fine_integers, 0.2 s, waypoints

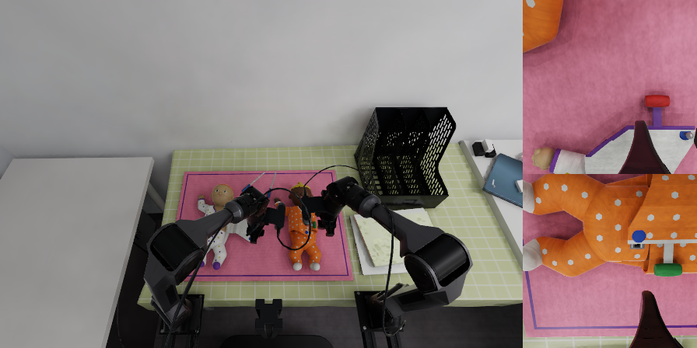R 249 -143 110, 2 10 -99, 100 -3 2, 36. L 245 64 67, 2 0 -100, -99 15 -2, 37. Camera -85 37 934, 53 1 -85, -2 -100 -2
24869,-14283,10974,-22088,-21465,-1276,3643,24546,6427,6657,-20423,23672,-128,3714

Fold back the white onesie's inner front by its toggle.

24865,-14285,10938,-22090,-21464,-1280,3676,25222,9050,8806,-20446,23647,-100,3798
